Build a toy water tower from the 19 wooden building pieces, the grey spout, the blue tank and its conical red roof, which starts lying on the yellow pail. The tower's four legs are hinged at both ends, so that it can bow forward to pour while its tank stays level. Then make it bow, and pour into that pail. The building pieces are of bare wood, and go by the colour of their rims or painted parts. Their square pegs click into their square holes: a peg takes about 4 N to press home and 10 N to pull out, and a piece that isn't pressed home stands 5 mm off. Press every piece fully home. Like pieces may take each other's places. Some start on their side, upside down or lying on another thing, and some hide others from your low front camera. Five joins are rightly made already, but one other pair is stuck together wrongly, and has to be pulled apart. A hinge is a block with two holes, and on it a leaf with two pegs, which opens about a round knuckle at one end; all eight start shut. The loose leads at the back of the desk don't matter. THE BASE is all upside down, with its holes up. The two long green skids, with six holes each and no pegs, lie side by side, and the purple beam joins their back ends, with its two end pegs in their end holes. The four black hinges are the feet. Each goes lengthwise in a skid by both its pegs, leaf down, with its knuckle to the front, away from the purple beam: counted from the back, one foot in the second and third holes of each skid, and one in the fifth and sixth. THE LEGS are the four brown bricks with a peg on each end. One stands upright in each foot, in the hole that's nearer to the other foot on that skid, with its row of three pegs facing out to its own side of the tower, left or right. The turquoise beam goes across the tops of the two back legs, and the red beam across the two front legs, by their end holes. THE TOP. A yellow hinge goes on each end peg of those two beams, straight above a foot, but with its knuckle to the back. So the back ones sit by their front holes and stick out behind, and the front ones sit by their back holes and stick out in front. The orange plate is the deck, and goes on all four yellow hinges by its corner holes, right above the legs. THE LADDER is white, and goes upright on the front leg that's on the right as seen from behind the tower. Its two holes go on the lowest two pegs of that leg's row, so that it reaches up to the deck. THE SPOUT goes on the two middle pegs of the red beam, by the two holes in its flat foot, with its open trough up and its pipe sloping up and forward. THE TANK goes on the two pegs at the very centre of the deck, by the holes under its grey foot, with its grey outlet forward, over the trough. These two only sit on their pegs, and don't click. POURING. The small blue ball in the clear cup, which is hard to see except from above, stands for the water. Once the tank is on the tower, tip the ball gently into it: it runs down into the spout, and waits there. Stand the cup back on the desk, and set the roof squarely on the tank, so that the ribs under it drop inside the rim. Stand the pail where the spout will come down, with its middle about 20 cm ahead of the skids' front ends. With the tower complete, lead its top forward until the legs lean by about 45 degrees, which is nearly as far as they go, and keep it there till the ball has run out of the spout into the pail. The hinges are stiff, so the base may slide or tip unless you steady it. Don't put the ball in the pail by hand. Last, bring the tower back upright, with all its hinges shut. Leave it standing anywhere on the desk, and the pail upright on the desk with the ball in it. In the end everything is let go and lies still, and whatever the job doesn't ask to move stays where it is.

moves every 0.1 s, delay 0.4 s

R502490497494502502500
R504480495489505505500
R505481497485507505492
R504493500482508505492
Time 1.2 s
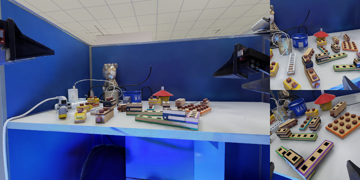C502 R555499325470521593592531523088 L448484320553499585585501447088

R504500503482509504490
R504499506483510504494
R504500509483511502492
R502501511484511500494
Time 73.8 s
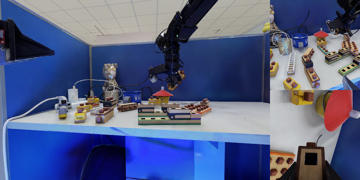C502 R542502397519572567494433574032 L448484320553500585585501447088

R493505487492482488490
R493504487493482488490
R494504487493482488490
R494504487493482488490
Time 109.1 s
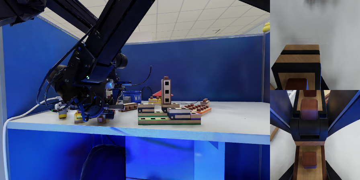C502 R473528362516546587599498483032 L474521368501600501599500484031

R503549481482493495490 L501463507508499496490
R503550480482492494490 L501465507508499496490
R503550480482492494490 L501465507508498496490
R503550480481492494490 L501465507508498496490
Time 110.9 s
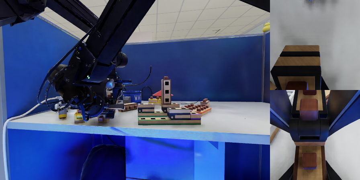C502 R474527363516546587598498483032 L475520368500600501599500483031

R504559476478491493490 L500467508509499496490
R506562475477491493490 L500467508510500496490
R506565473476491492490 L500466508510500495490
R507560473478491491490 L499476506507500497490
R507557473479492491490 L499508499
R508560472478491490490 L498516496497502503490
R508560471478491490490 L499513497498502502490
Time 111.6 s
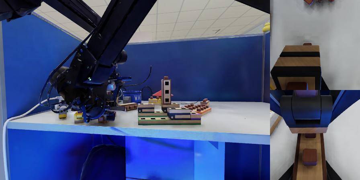C502 R474530363515549586599499483032 L475512370504600509599497484031

R509561471477491491490 L499510498
R509562470477491490490 L500506499500502501490
R509562470477491490490 L500505499
R509562470477491490490 L500505499
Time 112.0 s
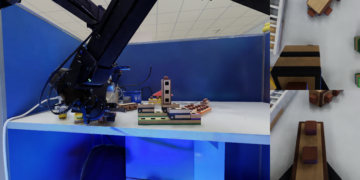C502 R474531362515549586599498483031 L474508371506599513599496485031

R509562470477491490490 L500506498
R509562471477491490490 L500507498
R509561470477491490490 L500507498
R509561470477491490490 L500507498
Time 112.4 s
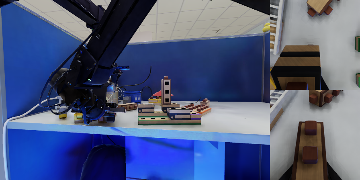C502 R474531362515549586599498483031 L474507371507599514599496484031

R509561471477491490490 L500507498
R509561470477491490490 L500508498
R509561470477491490490 L500508498
R509562471477491490490 L500508498
R509562470477491490490 L499508497
R509561470477491490490 L499509497498502502490
R509561471477491490490 L500509497498502502490
R509561471477491490490 L500509497
R509561470477491490490 L500509497
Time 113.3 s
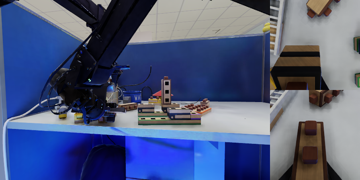C502 R474531362515549586599498483031 L474507372507599515599495484031

R509561470477491490490 L499509498
R509562470477491490490 L499509498
R509562470477491490490 L499509498
R509561471477491490490 L499509498
R509561470477491490490 L499509498
R509562470477491490490 L499509498
R509562470477491490490 L499509498
R509561471477491490490 L499508498
R509561471477491490490 L499508498
R509561470477491490490 L499508498
R509561470477491490490 L500507498
R509561470477491490490 L500507498
R506547477482493493490 L507498507503503495490
R504532484487495496490 L515488516507506489490
R502521489491496498490 L522484524511508485490
R500509495495498499490 L525484527513509483490
R500503498498499499490 L524486527514510484490
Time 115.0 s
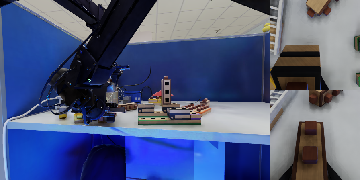C502 R474531362515549586599498483031 L475507372507599515598495482031

R499495502502500500490 L523487526514511485490
R500496502 L522485525515511485490
R500498501 L521482524515512485490
R500498501501501500519 L521480522516512486490
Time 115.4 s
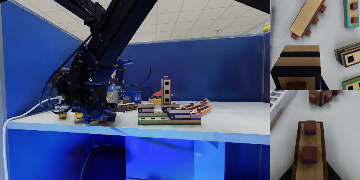C502 R474531362515550585599499484031 L482502381528592527594481471031

R500498501501501500519 L519479521517512487490
R499494493501501500514 L518478519518512488490
R497489485 L516477518518512488490
R495482474 L514476515518512489490
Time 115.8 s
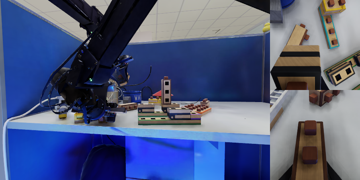C502 R474531362515550586599499484035 L488497389546580538585472455031

R494475469 L513476512518512490490
R497476479504502501500 L510481508514509492490
R507470490503502500500 L508483506513508493490
R516463495501501500500 L508483505513508494490
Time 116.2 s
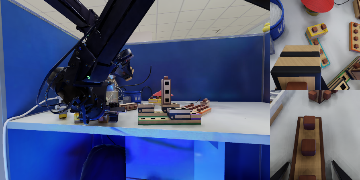C502 R474530358515551585599497485049 L493492395559567544576472441031

R517456496500500500500 L508481505514508494490
R510469498 L506485503510506495490
R516477497496498499500 L505484502511507495490
R522476493491496498500 L505482502514508494490
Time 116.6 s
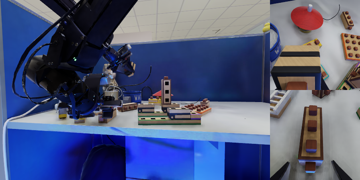C502 R474522349513554583599496487049 L495486399570553548567476429031

R521472495492496498500 L506481502514508495490
R523476495491494498500 L506478501516509494490
R527483493487492497500 L505476499519511494490
R526483492485491499507 L504474497522512494490
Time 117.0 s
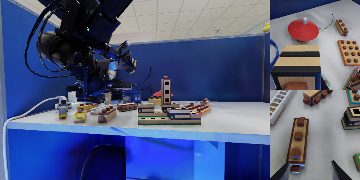C502 R480513346510562578599495491049 L497482400576543549561482422031

R525484492485490500507 L503474495523511494490
R522488490485489500507 L502474493523511495490
R520489490485489501500 L502475491523511495490
R517489490486488503505 L501477489523510496490
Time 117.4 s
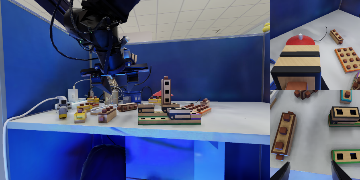C502 R489506344506573568600494498051 L498477400582531548553493415031

R516489490487487504500 L500478487524510496490
R513487490488487506505 L499479485524510497490
R511486491489487507500 L499480484524510497490
R508484492490486509500 L498482483524509498490
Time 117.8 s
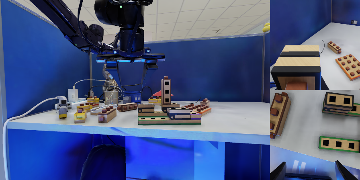C502 R498502339494588547599499514060 L497469399589513544542515410031

R506482494491486510500 L497483482524508498490
R503477497493486512505 L497485480524508498490
R502475499494487514505 L497486479524508499490
R501472501496487515506 L497489479524508499490
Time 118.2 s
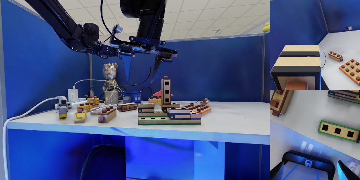C502 R503498334478594527595513528065 L497463394594499535533537413031

R500470503498487516500 L497491478524507499490
R499468506501487518505 L498493477524507499490
R499467508502488518500 L499494477524506500490
R499465512504489518500 L505496478523506500490
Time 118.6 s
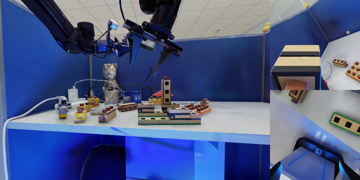C502 R504490332459590511585534539071 L496458387596490524526559424031

R499464514506489519500 L511498478523506499490
R501466518507490519506 L510500485515504499490
R502465520509491518506 L505504494506502500490
R503466522510492518505 L501506500
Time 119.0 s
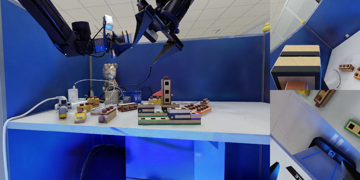C502 R505478335438578504569553549075 L496456380598484513521578442031

R504466523511492517500 L500506500
R502477515509494511500 L500506501
R503479516510495511500 L500506501
R506475522512496513500 L500506501
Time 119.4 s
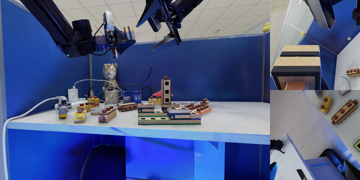C502 R506465342421561502550563559082 L499454376598482507520585452031

R504479519510496511500 L500506500
R506480523512497510500 L500506501
R507478527514496511500 L501505500
R504482521512496509500 L500504500
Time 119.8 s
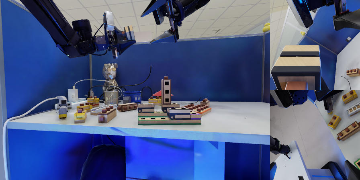C502 R508458348413549503538564567083 L499454376598482507520585452031

R503487525513496509500 L500503500
R501488530514496509500 L500503500
R499490527513496508500 L500503500
R493497519510497505500 L500503500
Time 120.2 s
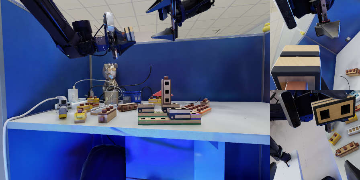C502 R512451358406535506527560576083 L499455376598482507519585451031

R487500513508498503500 L500503500
R486502511506498501500 L500503500
R487503509504498501500
R490503508503499500500
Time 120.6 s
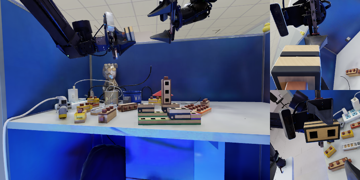C502 R512449367403525505518552583083 L499455376598482507519585451031

R492501507504500500500
R492501507503500500500
R492502508503500500500
R493503508503500500500
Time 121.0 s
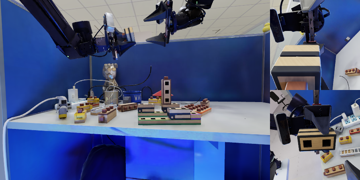C502 R508451370403524504516549585083 L499456376598482507519585451031

R493502507504500500500
R495500505504500499500
R497500504
R499500503
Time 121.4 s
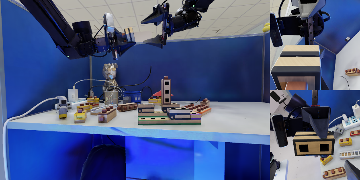C502 R505452371403523503514549586083 L499456376598482507519585451031

R499499503
R499499504
R499499504
R499500503
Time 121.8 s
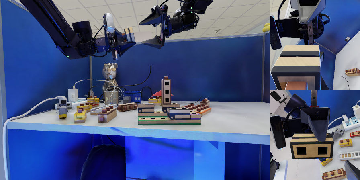C502 R504452371403523502514549586083 L499456376598482507519585451031

R499500503
R499500503
R499500504
R499500503
